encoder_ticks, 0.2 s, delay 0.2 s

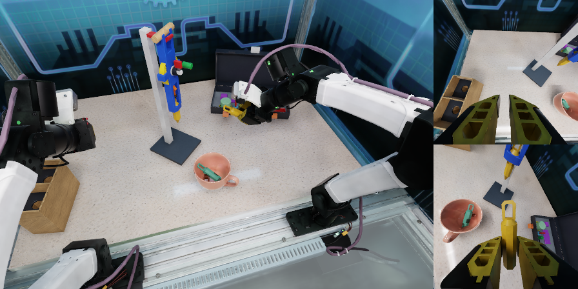R joints 19 67 56 -37 -21 -50, 288 -144 208, 47 54 -70, 88 -33 33, 22. L joints -9 48 60 -55 -3 -7, 245 275 274, 74 -5 -67, -3 -100 4, 15. Camera -225 73 694, 64 -17 -75, -26 -96 0
2266,2814,2684,1629,1808,1482,22,1947,2590,2736,1424,2011,1965,15

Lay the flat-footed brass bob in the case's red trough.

2163,2954,2781,1507,1828,1356,0,1955,2576,2719,1454,1981,1977,14
